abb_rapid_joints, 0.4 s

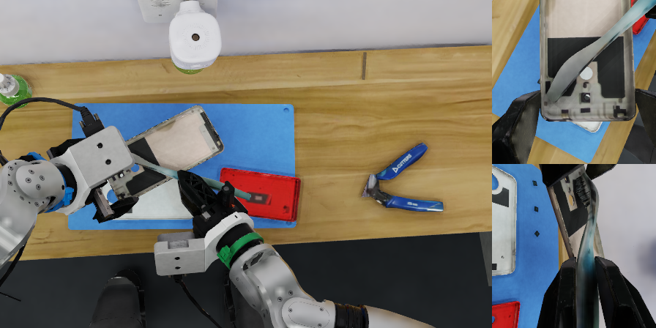R joints -23 -27 67 -23 -45 46 10, 251 40 134, 70 58 -42, 51 1 86, 14. L joints -36 58 -34 -19 -28 54 -38, 260 124 122, 26 -48 -84, -87 -49 1, 71. Camera 144 9 864, 18 -6 -98, 1 -100 6
T_ROB_R: MoveAbsJ [-23.3,-27.1,66.8,-22.7,-45.3,45.7,9.6], vmax, fine, tool0;
T_ROB_R: g_MoveTo 14.3;
T_ROB_L: MoveAbsJ [-36.0,58.1,-33.5,-19.1,-27.7,53.9,-38.0], vmax, fine, tool0;
T_ROB_L: g_MoveTo 70.7;

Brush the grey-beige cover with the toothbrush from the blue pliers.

T_ROB_R: MoveAbsJ [-15.2,-27.8,67.7,-23.8,-48.5,42.3,3.6], vmax, fine, tool0;
T_ROB_R: g_MoveTo 0.0;
T_ROB_L: g_MoveTo 29.2;
